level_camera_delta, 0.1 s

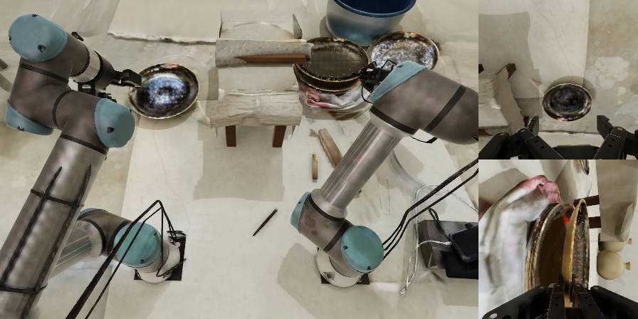R 492 852 904, -57 45 69, -27 -89 37, 10. L -327 562 556, 3 87 50, -100 3 2, 88. Camera 986, -1 87 50, 100 1 0

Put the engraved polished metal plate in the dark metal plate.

R498517500500500499490
